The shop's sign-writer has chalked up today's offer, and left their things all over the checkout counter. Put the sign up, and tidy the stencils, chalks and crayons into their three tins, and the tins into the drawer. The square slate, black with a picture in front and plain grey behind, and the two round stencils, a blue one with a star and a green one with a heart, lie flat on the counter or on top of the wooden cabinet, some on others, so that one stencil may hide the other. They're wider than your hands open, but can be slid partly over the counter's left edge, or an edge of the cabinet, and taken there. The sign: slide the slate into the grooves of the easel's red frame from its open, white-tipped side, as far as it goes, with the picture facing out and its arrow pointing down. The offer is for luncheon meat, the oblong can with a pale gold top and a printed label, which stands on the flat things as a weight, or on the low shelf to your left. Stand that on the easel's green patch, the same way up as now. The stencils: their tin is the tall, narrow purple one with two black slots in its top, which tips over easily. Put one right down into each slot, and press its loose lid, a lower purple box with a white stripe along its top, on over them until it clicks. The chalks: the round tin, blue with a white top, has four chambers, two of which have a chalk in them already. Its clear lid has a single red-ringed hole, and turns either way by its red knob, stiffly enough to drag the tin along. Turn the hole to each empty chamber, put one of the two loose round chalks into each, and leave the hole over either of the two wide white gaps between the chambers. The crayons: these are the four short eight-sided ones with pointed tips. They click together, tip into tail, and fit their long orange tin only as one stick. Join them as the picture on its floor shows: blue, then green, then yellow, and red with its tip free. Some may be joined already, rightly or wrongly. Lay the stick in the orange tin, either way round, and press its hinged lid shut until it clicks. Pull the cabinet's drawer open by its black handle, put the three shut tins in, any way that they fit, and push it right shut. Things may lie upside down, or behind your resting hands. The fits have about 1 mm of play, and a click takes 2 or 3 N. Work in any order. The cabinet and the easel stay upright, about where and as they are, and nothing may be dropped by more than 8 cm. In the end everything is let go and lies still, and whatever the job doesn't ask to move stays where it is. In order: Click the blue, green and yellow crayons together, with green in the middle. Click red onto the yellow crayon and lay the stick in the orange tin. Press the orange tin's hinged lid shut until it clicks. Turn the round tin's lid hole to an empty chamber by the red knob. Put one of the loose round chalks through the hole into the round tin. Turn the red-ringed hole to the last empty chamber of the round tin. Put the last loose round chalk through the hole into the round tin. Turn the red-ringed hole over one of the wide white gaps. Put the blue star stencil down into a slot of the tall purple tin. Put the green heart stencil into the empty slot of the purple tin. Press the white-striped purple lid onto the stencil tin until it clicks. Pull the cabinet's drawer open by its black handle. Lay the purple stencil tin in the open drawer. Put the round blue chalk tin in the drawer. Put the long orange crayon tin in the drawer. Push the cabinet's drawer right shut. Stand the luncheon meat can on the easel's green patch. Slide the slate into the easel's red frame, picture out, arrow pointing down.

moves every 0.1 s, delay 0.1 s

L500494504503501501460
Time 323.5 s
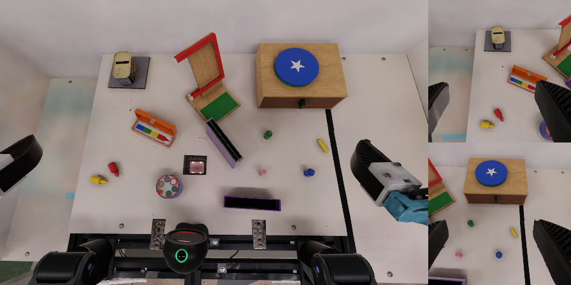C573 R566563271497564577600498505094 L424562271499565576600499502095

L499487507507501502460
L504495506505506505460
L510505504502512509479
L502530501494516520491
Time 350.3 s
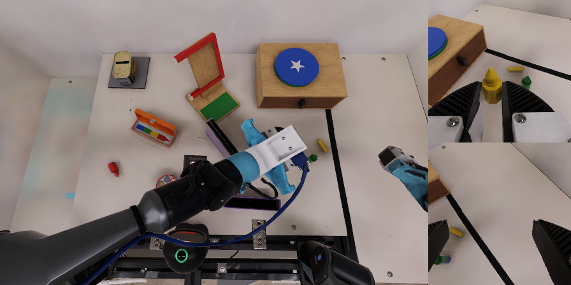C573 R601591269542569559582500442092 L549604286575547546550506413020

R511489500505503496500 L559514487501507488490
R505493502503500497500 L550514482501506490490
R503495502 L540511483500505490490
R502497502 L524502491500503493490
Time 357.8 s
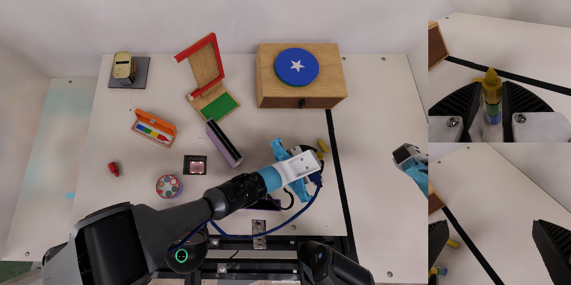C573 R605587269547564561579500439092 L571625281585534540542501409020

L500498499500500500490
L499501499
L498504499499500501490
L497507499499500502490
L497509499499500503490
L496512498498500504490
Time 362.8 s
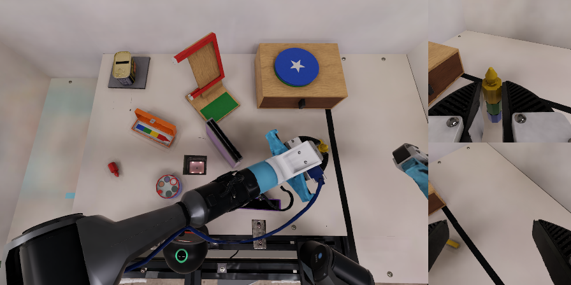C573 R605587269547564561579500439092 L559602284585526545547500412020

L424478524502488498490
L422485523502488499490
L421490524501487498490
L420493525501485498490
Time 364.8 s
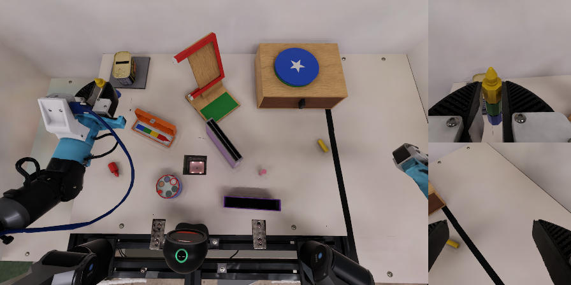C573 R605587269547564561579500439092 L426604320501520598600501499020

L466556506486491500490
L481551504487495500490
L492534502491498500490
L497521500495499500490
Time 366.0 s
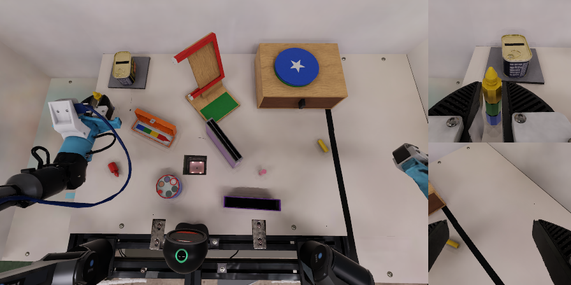C573 R605587269547564561579500439092 L417621321493534594600501508020

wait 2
L500505499
L500510499501500500490
L500512499
L500513498
L500508497
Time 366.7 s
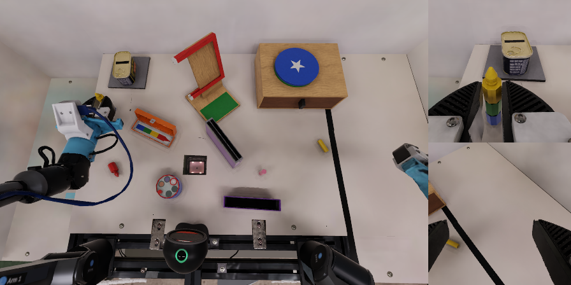C573 R605587269547564561579500439092 L417624322493534594600501507020

L500504497
L500503497
L500504497
L500504497
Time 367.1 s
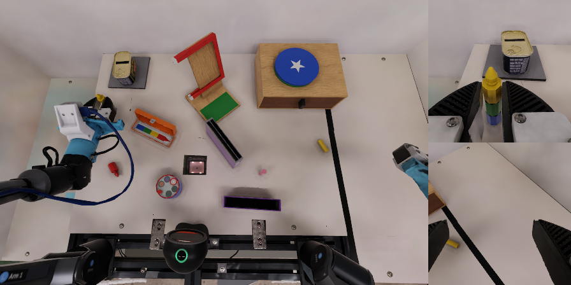C573 R605587269547564561579500439092 L417625322493532594600501507020

L500503498
L500502498
L500502499
L500502499
L500502499
L500502499
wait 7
L500501499500500500524
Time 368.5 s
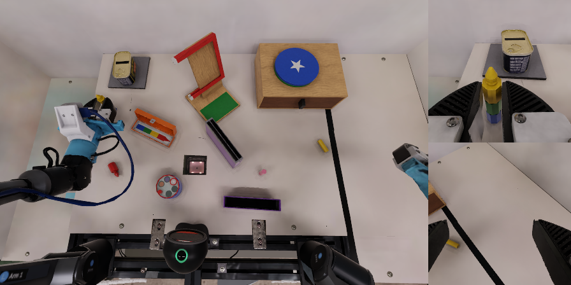C573 R605587269547564561579500439092 L417625321493533594600501508020

L500501499500500500524
L500501500500500500517
L500497502
L500496503
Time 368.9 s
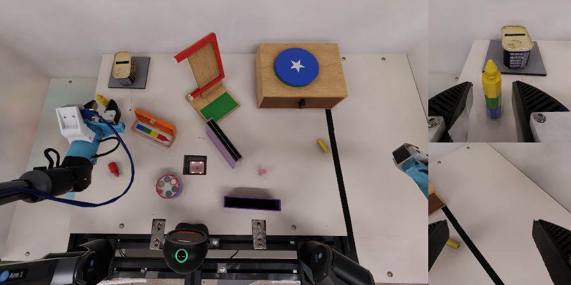C573 R605587269547564561579500439092 L417626320493534594600501508042

L500496502
L500497502
L500491493
L500485483
L501481475
L502481471
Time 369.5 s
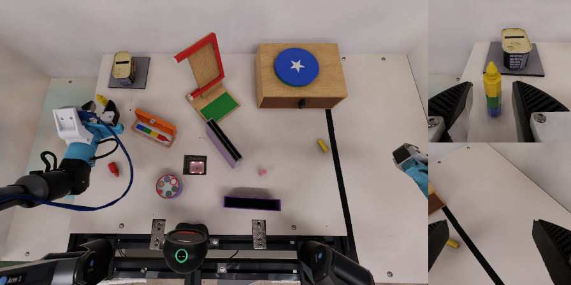C573 R605587269547564561579500439092 L418623317492533594600501508042

L502488479
L501494488
L501498495
L501498498
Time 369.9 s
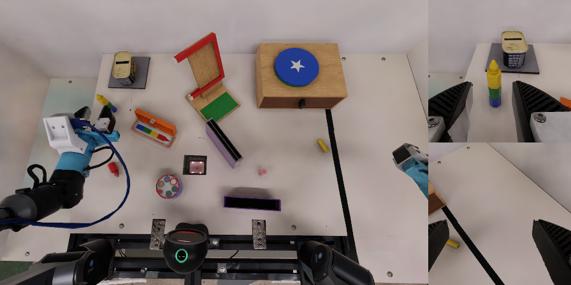C573 R605587269547564561579500439092 L418620312492533594600501508042

L501498498
L501498498
L501499498
hold
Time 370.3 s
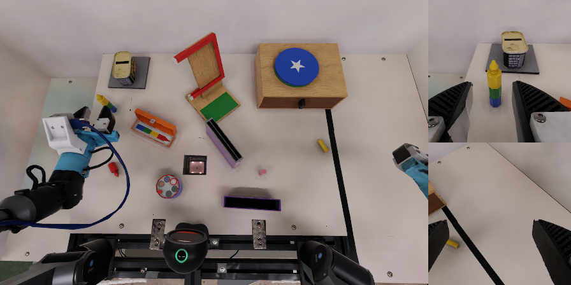C573 R605587269547564561579500439092 L418620312492533594600501508042

hold
hold
hold
L502492495499504509500
L503486489498507518500
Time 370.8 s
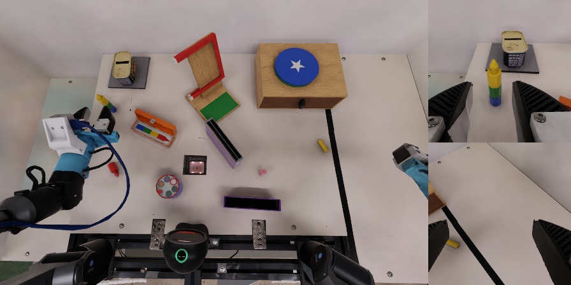C573 R605587269547564561579500439092 L418619311492533594600502507042

L505488481494513531500
L507494476489517539500
L508501474486520543500
L507505473485521544500
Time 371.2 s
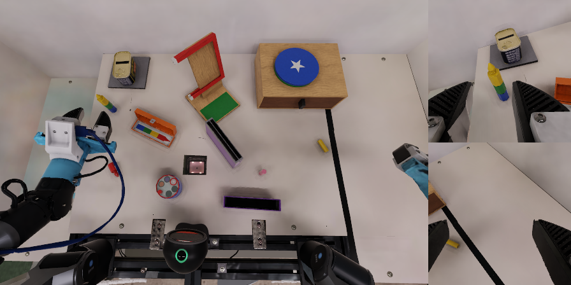C573 R605587269547564561579500439092 L420614304495539592592539489042

L506507474485523543500
L506506475485524543500
L507505477485525542500
L506504479485526541500
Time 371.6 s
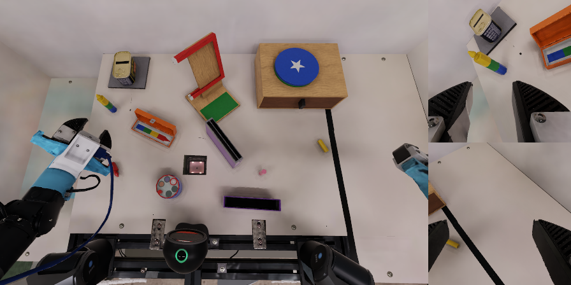C573 R605587269547564561579500439092 L422617295497553584558570458042

L506505479485527539500
L506505479484529539500
L506506479483531537500
L507507478482531535500
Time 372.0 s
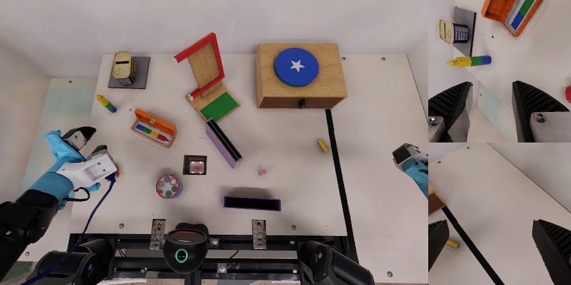C573 R605587269547564561579500439092 L424619288496566575513575435042

L508509478481532532500
L507510478480532531500
L506511478479533531500
L505513478477533531500
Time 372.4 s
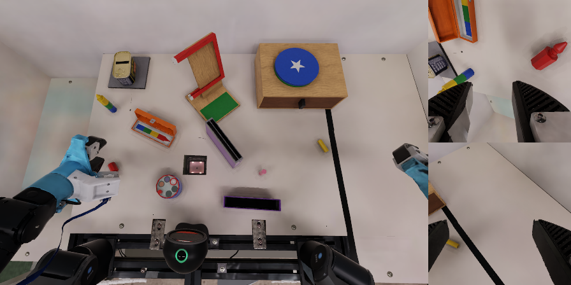C573 R605587269547564561579500439092 L427622280496580559458552426042

L503515479476531529500
L501518479476529527500
L500519483478524522500
L499520486479519519500
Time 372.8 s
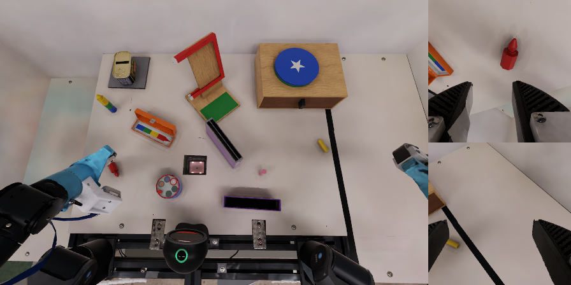C573 R605587269547564561579500439092 L428627273488591540424517437042

L499513492486511512500
L499506497492506507500
L499502499497502503500
L500501500498501502500
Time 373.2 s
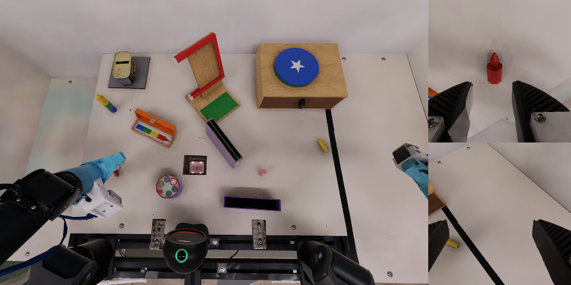C573 R605587269547564561579500439092 L428631271483594531418504443042

hold
hold
hold
hold
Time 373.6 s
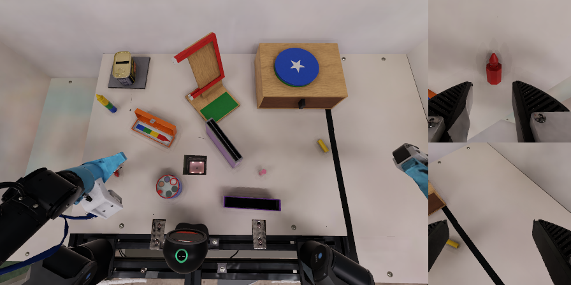C573 R605587269547564561579500439092 L428631271482594530418503443042

L499506501
L499511503500501500500
L499516504
L498519503
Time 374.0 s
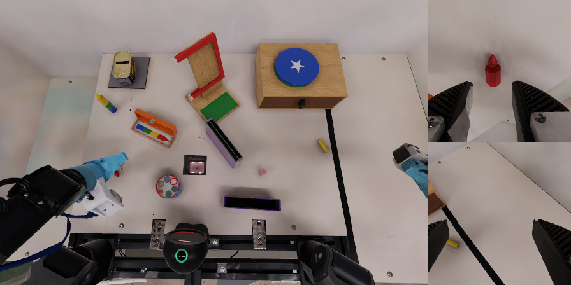C573 R605587269547564561579500439092 L428633271482594529417501445042

L497520503500501499500
L497520503
L498514502
L499508500
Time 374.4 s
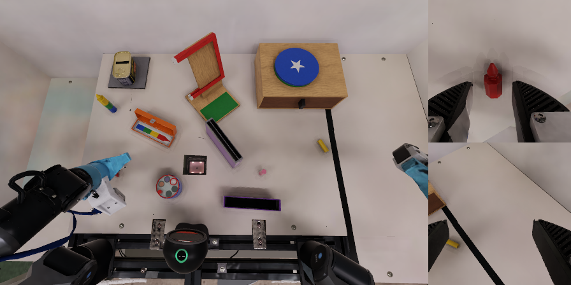C573 R605587269547564561579500439092 L427638272482594529416501446042

L499504499
L499503498
L499503498
L499503498
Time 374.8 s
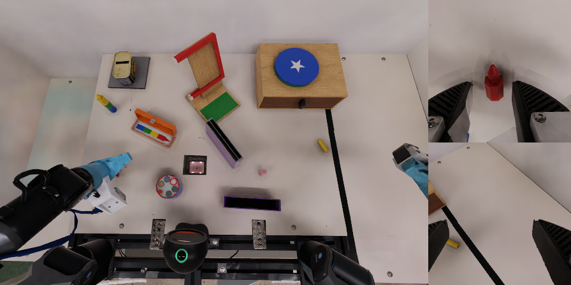C573 R605587269547564561579500439092 L427639273482594530416501446042

L499503498
L499502499
hold
hold
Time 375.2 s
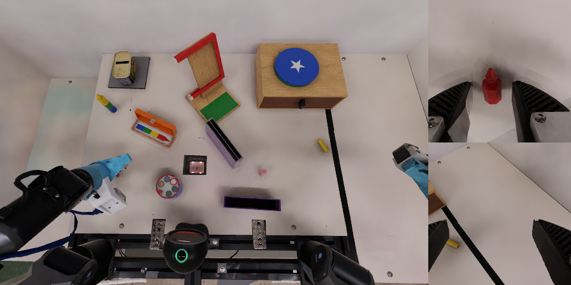C573 R605587269547564561579500439092 L427640272483594529416502445042

L500500500500500500467
L500500500500500500467
L500500500500500500480
L500500500500500500491
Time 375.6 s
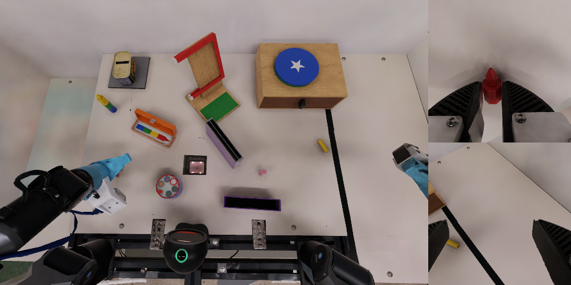C573 R605587269547564561579500439092 L427640272483594529416502445020

L500500500500500500491
L500500500500500500491
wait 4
R497499516501495498500 L500490500
R493499532502489495500 L500480500
R481497554506481491500 L501472506507494495490
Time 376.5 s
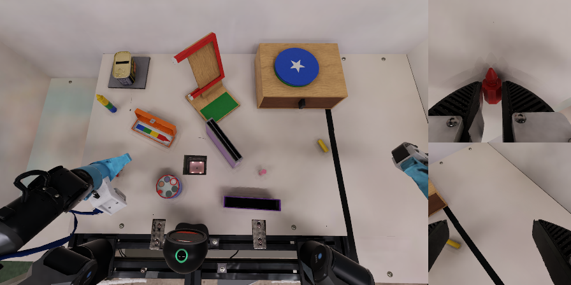C573 R604587271546563563581500441092 L427639272482594529416501446020

R472500568507475490500 L501467511515487489490
R457501570508471490500 L501467518521477481490
R447501567508470491500 L500468523524470476490
R436502558508470493500 L500471526524466471490
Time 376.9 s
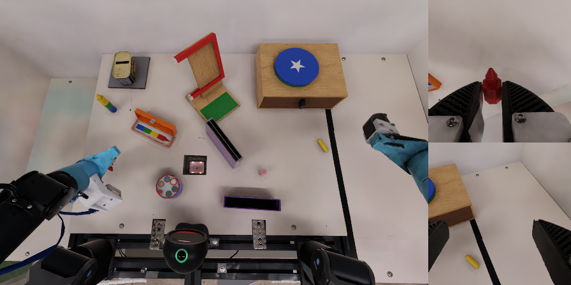C573 R591587293529552580595493470092 L425629277487589543430523432020

R430504551508470495500 L500472527524465469490
R424507540508470497500 L500473529523465468490
R420507532508469498500 L500472530523466467490
R416509522507470500500 L499472531522466465490
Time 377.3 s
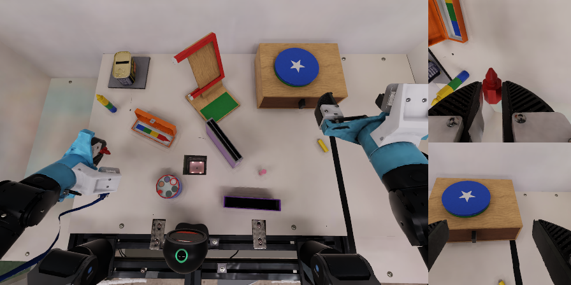C573 R567589307502544590599490503092 L424622286493580560472556422020

R414510515505470501500 L498472531521467464490
R413511504504470502500 L498472531521468462490
R414512497504470502500 L498473532520469461490
R415513487503471503500 L497475533519470460490
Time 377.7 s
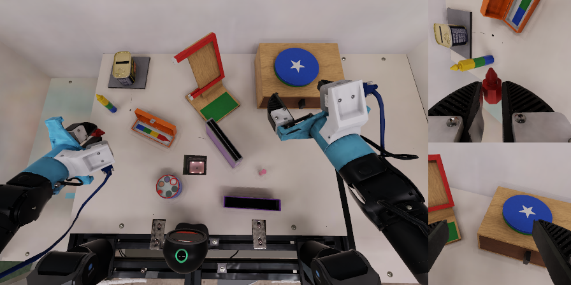C573 R538592309470539587593490536092 L423615295496566575524573436020

R416514481502471503500 L496476533518471459490
R419514472501471504500 L495477533518472458490
R421514466501471504500 L494476534519473457490
R426515458499471505500 L494477535519475456490
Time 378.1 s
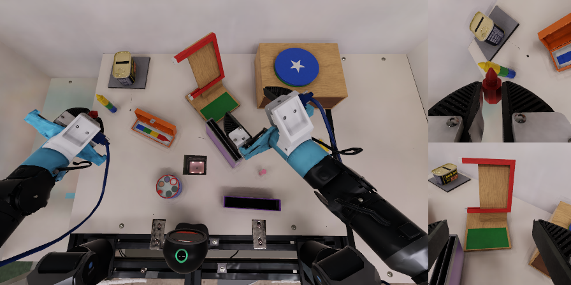C573 R515596302446537575579492561092 L421611304495555583566564461020

R430515453498471505500 L495477535519478456490
R440514452497474505500 L496479534518480458490
R449512453497477504500 L495479534517482460490
R461510460497482504500 L495484530514485466490
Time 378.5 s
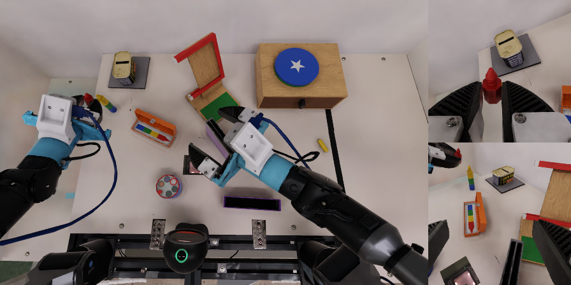C573 R493600287423534554556496583092 L419608314495543590595531491020

R470509466497485503500 L495491526511487471490
R482506479498491502500 L496492517508491482490
R491504490498495501500 L497490511506495490490
R497503496 L497487508505497496490
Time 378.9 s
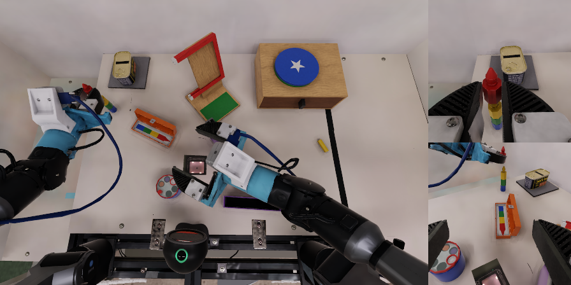C573 R484602277415533541543499590092 L418609320493538592600505505020

R498503499 L498487506505498498490
R499502499 L499487506504499499490
R499502500 L498487506504499499490
L499490505503499499490
